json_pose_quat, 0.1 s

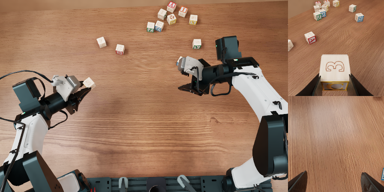R 349 -102 122, 15 69 -71, 98 -21 0, 60. L 325 231 138, 60 -71 -37, -77 -64 -2, 29. Camera 27 40 901, 32 -1 -95, -2 -100 0
{"right": {"position": [0.349, -0.102, 0.122], "rotation": [0.238, -0.719, -0.581, -0.298], "gripper": 0.060}, "left": {"position": [0.325, 0.231, 0.138], "rotation": [0.230, 0.748, -0.354, 0.511], "gripper": 0.029}}

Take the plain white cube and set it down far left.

{"right": {"position": [0.340, -0.146, 0.116], "rotation": [0.216, -0.779, -0.499, -0.314]}, "left": {"position": [0.330, 0.273, 0.133], "rotation": [0.196, 0.784, -0.279, 0.519], "gripper": 0.018}}
